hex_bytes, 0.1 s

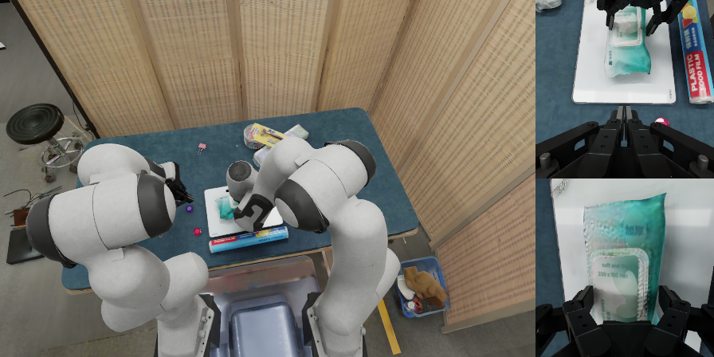R -92 1080 595, -5 98 22, 21 22 -95, 71. L -283 1002 565, 49 86 10, 21 0 -98, 1. Camera 1140, 1 84 55, 100 -1 0

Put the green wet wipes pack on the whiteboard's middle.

7FD7F9805800800800A23800800800800800800FFF
